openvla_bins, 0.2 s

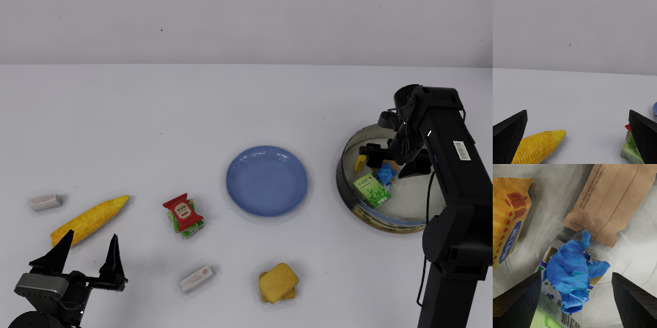R 330 22 854, 0 53 85, 99 13 -8, 57. L -282 137 670, 13 -85 51, 99 7 -14, 88. Camera 788, 0 -52 -86

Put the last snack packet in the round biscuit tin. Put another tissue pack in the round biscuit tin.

128 128 128 128 129 128 168 128 128 128 128 128 128 255
